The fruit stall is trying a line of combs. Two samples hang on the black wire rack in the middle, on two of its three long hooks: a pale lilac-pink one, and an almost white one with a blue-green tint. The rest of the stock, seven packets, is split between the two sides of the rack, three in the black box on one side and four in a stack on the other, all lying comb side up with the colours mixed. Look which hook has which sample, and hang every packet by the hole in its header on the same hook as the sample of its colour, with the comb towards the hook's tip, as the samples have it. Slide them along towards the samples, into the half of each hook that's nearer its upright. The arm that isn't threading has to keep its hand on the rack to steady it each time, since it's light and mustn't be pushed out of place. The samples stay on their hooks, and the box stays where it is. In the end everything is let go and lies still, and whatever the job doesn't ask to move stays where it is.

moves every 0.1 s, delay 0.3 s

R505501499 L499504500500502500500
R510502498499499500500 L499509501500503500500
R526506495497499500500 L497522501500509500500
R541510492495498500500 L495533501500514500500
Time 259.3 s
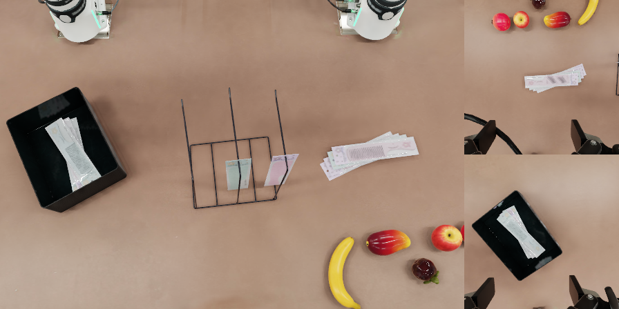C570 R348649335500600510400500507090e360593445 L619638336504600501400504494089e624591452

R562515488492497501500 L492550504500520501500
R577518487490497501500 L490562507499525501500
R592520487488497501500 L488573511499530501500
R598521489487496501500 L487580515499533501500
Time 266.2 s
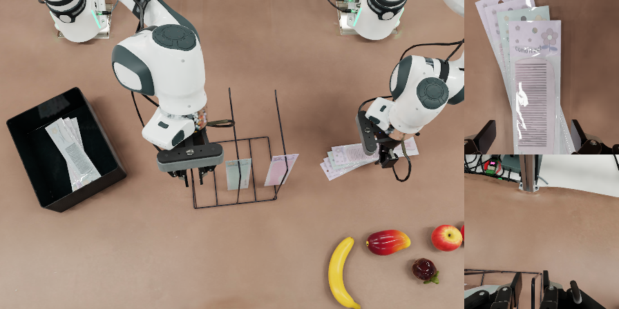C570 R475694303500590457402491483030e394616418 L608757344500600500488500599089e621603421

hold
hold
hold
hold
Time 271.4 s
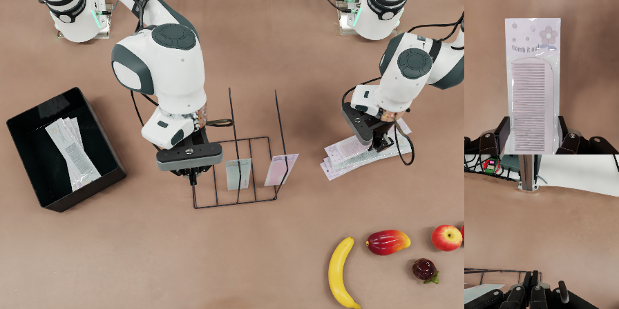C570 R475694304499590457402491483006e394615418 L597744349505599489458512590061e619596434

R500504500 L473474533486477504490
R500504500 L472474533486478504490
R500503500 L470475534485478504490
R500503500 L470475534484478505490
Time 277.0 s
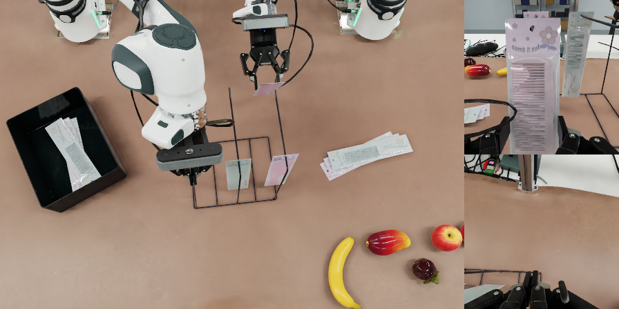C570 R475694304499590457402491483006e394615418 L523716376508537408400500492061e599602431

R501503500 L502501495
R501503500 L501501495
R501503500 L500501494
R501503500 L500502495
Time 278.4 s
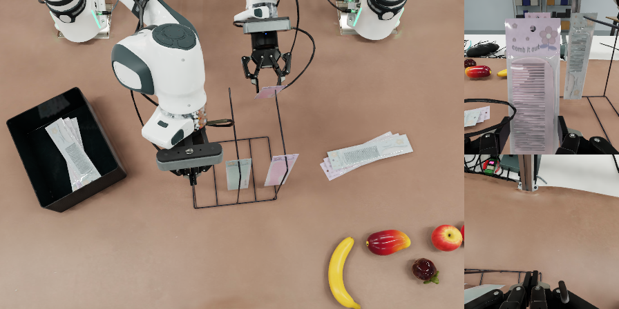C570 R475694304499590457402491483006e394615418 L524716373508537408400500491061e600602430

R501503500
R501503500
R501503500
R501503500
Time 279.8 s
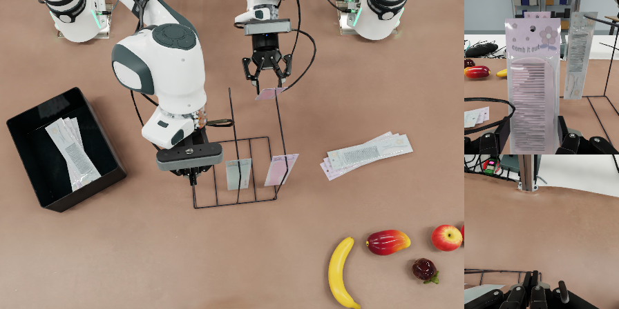C570 R475694304499590457402491483006e394615418 L525716372508537407400501492061e600602431

R501503500 L500502496
R501503500 L500503496
R501503500 L500502497
R501503500 L500502497
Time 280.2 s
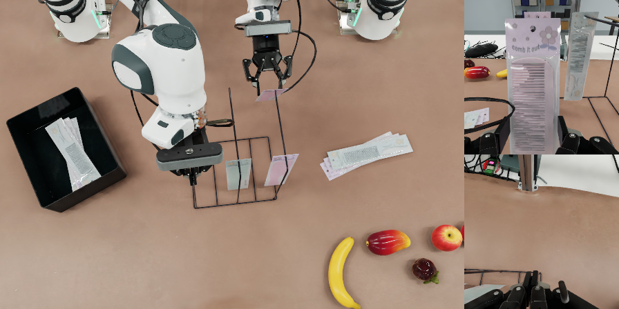C570 R475694304499590457402491483006e394615418 L525716371508537407400501492061e600602430

R501503500 L500502497
R501503500 L500502497
R501503500 L500502497
R501503500 L500502497
R501503500 L500502498
R501503500 L500503498
R501503500 L499503499
R501503500 L499502499
R501503500 L499502500
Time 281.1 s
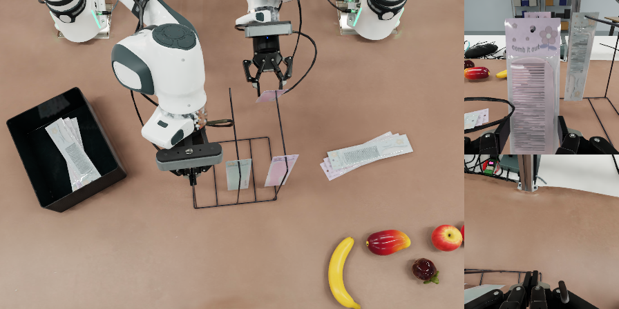C570 R475694304499590457402491484006e394615418 L525716371508537407400501492061e600602430

R501503500 L499502500
R501503500 L499502500
R501503500 L499502500
R501503500 L499502500
R501503500 L499502500
R501503500
R501503500
R501503500 L500502499
R501503500 L500502499
R501503500 L500502498
R501503500 L500502497
R501503500 L500502498
R501503500 L500502498
R501503501 L500502499
R501503501 L500502499
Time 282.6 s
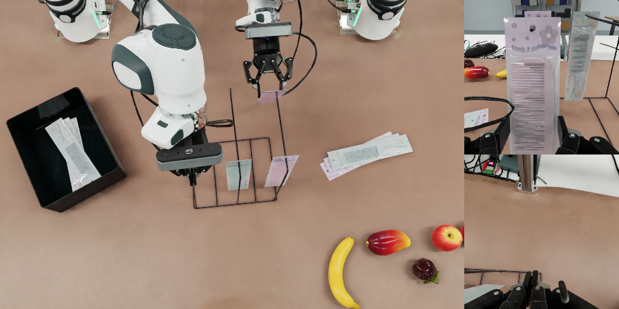C570 R475694303499590457402491484006e394615418 L525717370508537407400500492061e600602430

R501503501 L500502500
R501503501
R501503501
R501503501 L498499501
R501503501 L498497502
R501503501 L498497503
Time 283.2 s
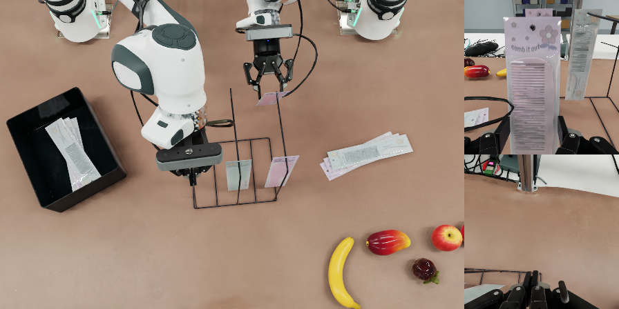C570 R475694303499590457402491484006e394615418 L526718369508538408400500491061e600602429

R501503501 L499497503
R501503501 L499497503
R501503501 L499497503
R501503501 L499497502
R501503501 L501496500
R501503501 L501497499
R501503501 L502497499
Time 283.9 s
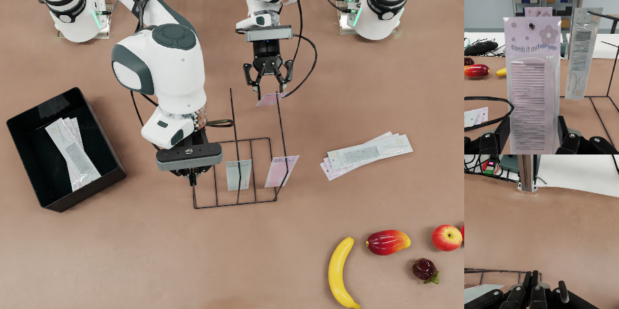C570 R475694303499590457402491484006e394615418 L525718369508538408400500491061e600603429

R501503501 L502497499
R501503501 L502497498
R501503501 L502497497
R501503501 L502498496
R501503501 L502498495
R501503501 L502499494
R501503501 L502499494
R501503501 L502499494
R501503501 L502499494
R501503501 L502499495
R501503501 L502499495
R501503501 L502499497
R501503501 L501499498
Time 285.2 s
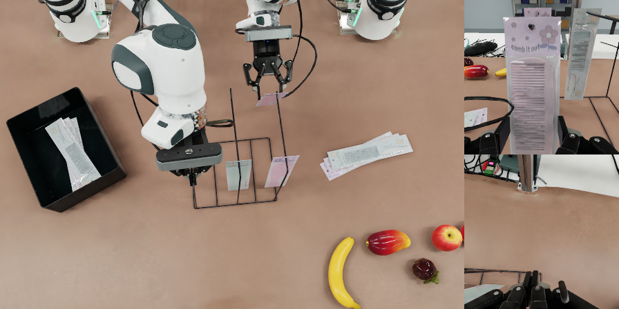C570 R475694303499590457402491484006e394615418 L525718369508538408400500492061e600603429

R501503501
R501503501
R501503501
R501503501
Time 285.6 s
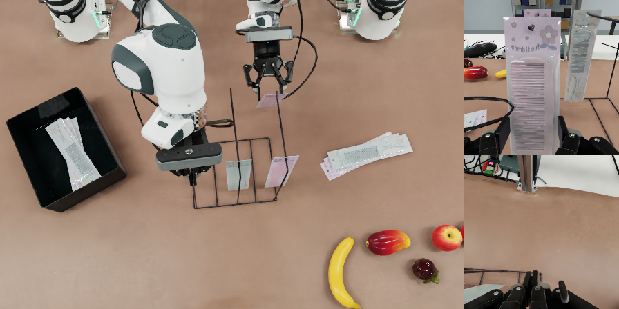C570 R475694303499590457402491484006e394615418 L525718367508537407400500492061e601603428

R501503501
R501503501
R501503501
R501503501 L500501500
R501503501 L500501499
R501503501 L500502497
R501503501 L500503494
R501503501 L500504490
R501503501 L500505486499500500490
R501503501 L499504482497500500490
R501503501 L499504478495500500490
R500503501 L498504476494500500490
R500503501 L498503474492499501490
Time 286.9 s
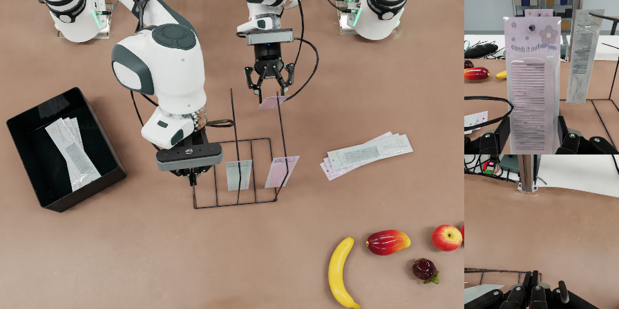C570 R475694303499590456402491484006e394615418 L526718366508537407400501492061e601603428

R500503501 L497502475490499501490
R500503502 L496503476489499501490
R500503502 L495503478489499501490
R500503502 L495503479489499502490
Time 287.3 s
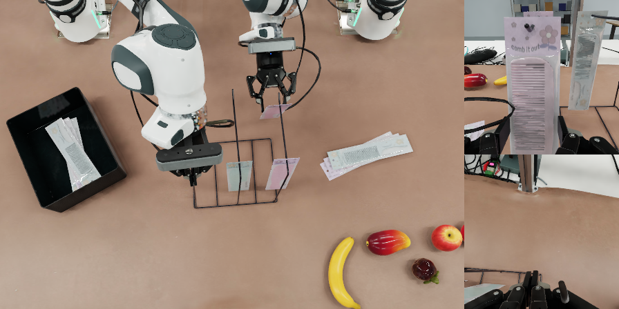C570 R475694303499590456402491484006e394615418 L528719358508532406400502492061e600605424

R500503502 L495503479489499502490
R500503502 L495503479488500502490e489524477
R499503501 L495503479488500502490e489525477
R499503502 L496503479488500502490
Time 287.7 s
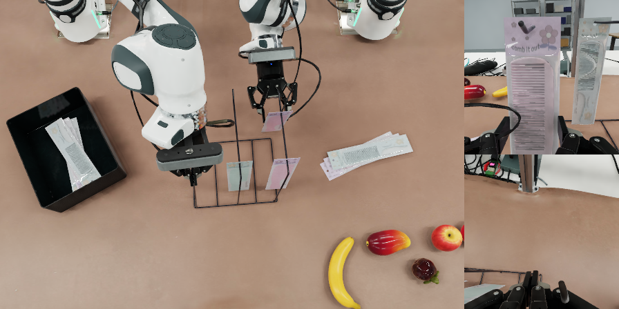C570 R475694303499590456402491484006e394615418 L528719350509523403400503492061e598610419

R499503502 L496503478489500502490
R499503502 L495502479490500502490
R499503501 L495502480490500502490
R499503501 L495502481490500502490e492523482
